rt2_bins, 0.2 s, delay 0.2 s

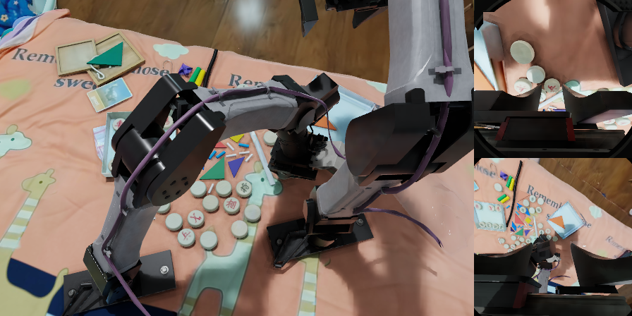R 276 -253 319, 45 -2 -89, -2 -100 1, 87. L 158 -186 26, -21 -26 -94, -80 60 1, 48. Camera -123 4 716, 43 -11 -90, -24 -97 0

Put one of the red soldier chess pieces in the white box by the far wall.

0 128 128 128 128 128 128 0 128 128 128 128 128 128 114
